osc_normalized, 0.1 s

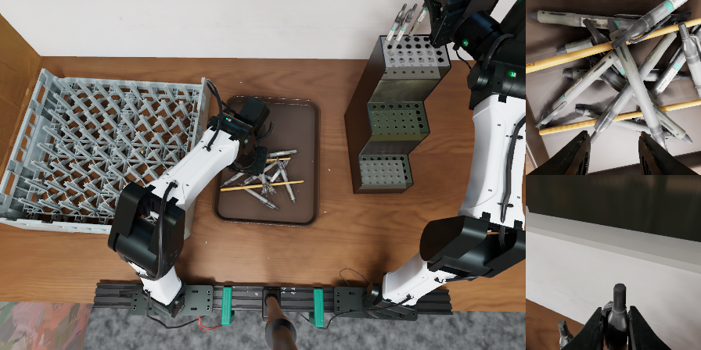R 536 -280 451, 89 41 -17, 42 -91 -1, 14. L 330 62 108, 9 -12 -99, -22 -97 10, 29. Camera 24 19 906, 34 1 -94, 2 -100 -1

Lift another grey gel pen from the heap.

[-0.002, -0.002, 0.003, 0.000, 0.000, 0.000, 1.00, 0.016, -0.034, -0.018, 0.008, 0.034, 0.119, 0.49]
